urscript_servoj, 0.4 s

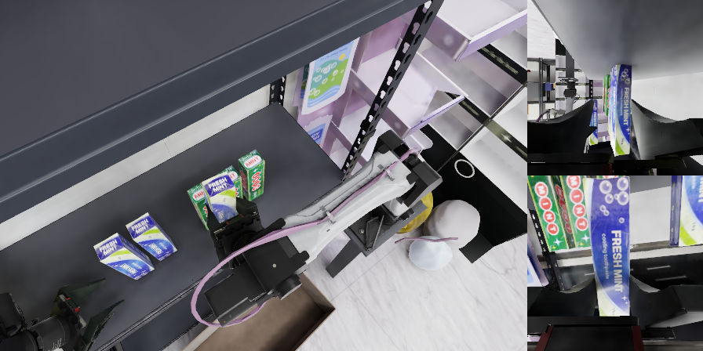R joints 88 113 101 -76 58 -84, 176 -30 232, 84 -1 -53, 9 99 12, 46. L joints -2 69 31 -38 40 -112, 205 257 81, 15 -65 -74, 97 24 -1, 63. Camera -60 40 795, 38 -27 -88, -58 -81 0
servoj([1.5351, 1.9699, 1.7714, -1.3311, 1.0036, -1.4726]) # right
rq_move(121) # right
servoj([-0.0432, 1.2020, 0.5379, -0.6673, 0.7007, -1.9481]) # left
rq_move(71) # left

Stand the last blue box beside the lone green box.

servoj([1.5556, 2.1499, 1.8649, -1.2361, 1.0235, -1.4993]) # right
rq_move(249) # right
rq_move(69) # left
